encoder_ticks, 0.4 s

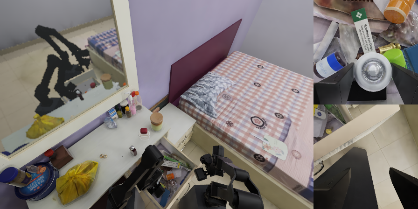R joints -16 74 15 -25 -3 -31, 141 -263 -51, 10 2 -100, 25 -97 1, 56. L joints -54 139 15 54 0 -5, 127 57 -173, 21 -28 -94, -76 -65 2, 48. Camera -97 46 885, 64 -1 -77, -2 -100 0
1864,2895,2215,1762,2018,1700,56,1432,3626,2220,2660,2043,1995,48

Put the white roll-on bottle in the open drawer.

1864,2895,2215,1762,2018,1700,56,1432,3625,2223,2656,2043,1995,61
